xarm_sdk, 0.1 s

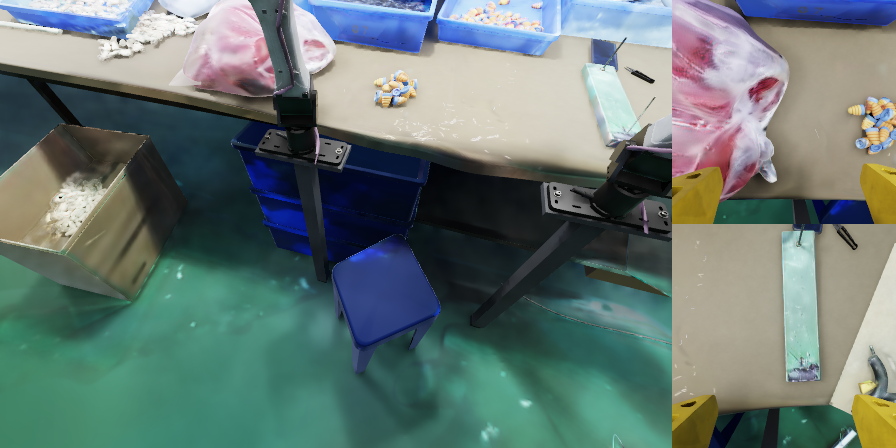R 269 -348 310, 45 0 -89, 2 -100 1, 75. L 269 363 315, 46 1 -89, 5 -100 1, 76. Camera -493 54 501, 53 20 -82, 31 -95 -3
right.set_servo_cartesian([269.1, -347.5, 309.8, 179.3, -26.9, 1.2])
right.set_gripper_position(680)
left.set_servo_cartesian([269.3, 362.8, 315.2, 179.1, -27.6, 3.2])
left.set_gripper_position(683)

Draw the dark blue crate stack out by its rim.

right.set_servo_cartesian([248.4, -317.8, 296.9, 177.0, -28.2, 8.3])
right.set_gripper_position(362)
left.set_servo_cartesian([242.2, 380.2, 311.0, 176.4, -27.4, 13.3])
left.set_gripper_position(364)
